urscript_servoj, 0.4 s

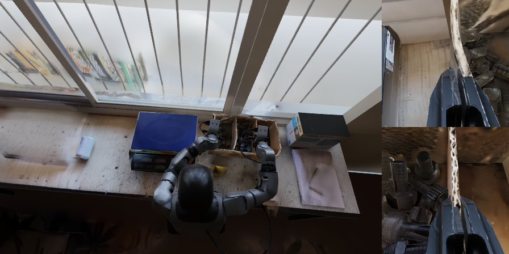R joints -34 -60 1 13 68 54 -12, 381 -327 120, 75 -10 -65, -13 -99 1, 4. L joints -81 -1 -42 41 -79 40 60, 410 -88 124, 75 -12 -65, -18 -98 -2, 3. Camera -94 26 1112, 47 1 -89, 2 -100 0
servoj([-0.5982, -1.0434, 0.0187, 0.2209, 1.1784, 0.9473, -0.2050]) # right
rq_move(243) # right
servoj([-1.4154, -0.0248, -0.7261, 0.7216, -1.3710, 0.7006, 1.0542]) # left
rq_move(245) # left

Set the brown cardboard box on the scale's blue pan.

servoj([-0.6538, -1.0871, -0.0233, 0.1797, 1.2652, 1.0601, -0.2605]) # right
rq_move(255) # right
servoj([-1.4637, 0.0053, -0.6603, 0.6562, -1.4535, 0.7896, 1.1545]) # left
rq_move(255) # left
